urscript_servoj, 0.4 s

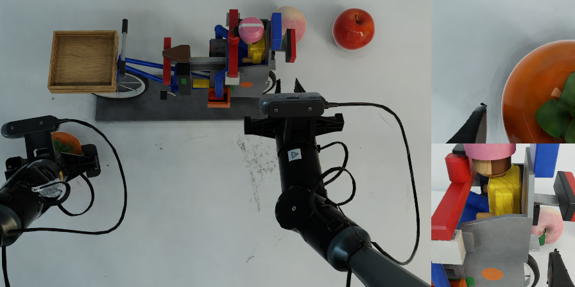R joints 35 102 -57 60 -37 -46, 461 -112 186, 95 5 -31, 5 -100 2, 22. L joints -9 100 -49 39 18 -59, 383 274 41, 48 12 -87, 21 -98 -1, 96. Camera 96 -8 934, 34 1 -94, 2 -100 0
servoj([0.6107, 1.7798, -0.9979, 1.0463, -0.6391, -0.8095]) # right
rq_move(200) # right
servoj([-0.1573, 1.7510, -0.8525, 0.6834, 0.3149, -1.0251]) # left
rq_move(9) # left

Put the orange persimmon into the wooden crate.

servoj([0.6496, 1.6891, -0.9540, 1.1045, -0.6859, -0.8506]) # right
rq_move(202) # right
servoj([-0.1508, 1.7718, -0.8664, 0.7234, 0.2908, -1.0717]) # left
rq_move(5) # left
